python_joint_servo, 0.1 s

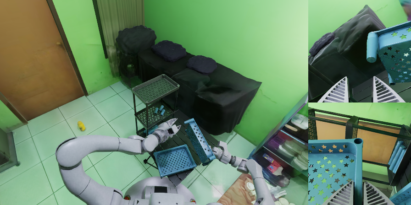R joints -58 -74 2 -82 115 -66 54, 461 -230 186, 38 92 8, 19 0 -98, 13. L joints -111 40 138 -145 -109 8 31, 508 -78 351, 74 -56 -37, -66 -50 -56, 40. Camera -125 59 1187, 70 2 -72, 5 -100 2
right.servo_j([-1.006, -1.293, 0.032, -1.427, 2.009, -1.151, 0.947])
right.gripper.move(0.013)
left.servo_j([-1.937, 0.699, 2.416, -2.534, -1.902, 0.131, 0.540])
left.gripper.move(0.040)

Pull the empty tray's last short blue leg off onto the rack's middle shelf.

right.gripper.move(0.000)
left.servo_j([-1.918, 0.748, 2.451, -2.542, -1.806, 0.103, 0.497])
left.gripper.move(0.041)
